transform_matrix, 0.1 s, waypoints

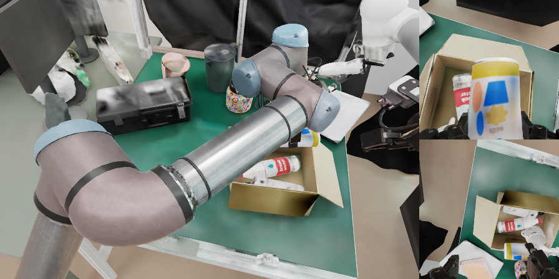R 375 -357 433, 49 1 -87, -1 100 0, 87. L 553 -231 251, -12 -17 -98, -99 -3 13, 65. Camera 0 -1 892, 65 0 -76, 0 -100 0
right matrix: -0.872 -0.011 0.489 0.375 -0.009 1.000 0.008 -0.357 -0.490 0.003 -0.872 0.433; gripper: 0.087
left matrix: 0.051 -0.991 -0.120 0.553 -0.985 -0.030 -0.171 -0.231 0.166 0.127 -0.978 0.251; gripper: 0.065

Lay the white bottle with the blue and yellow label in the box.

left matrix: 0.052 -0.990 -0.129 0.554 -0.996 -0.042 -0.078 -0.230 0.072 0.132 -0.989 0.223; gripper: 0.025
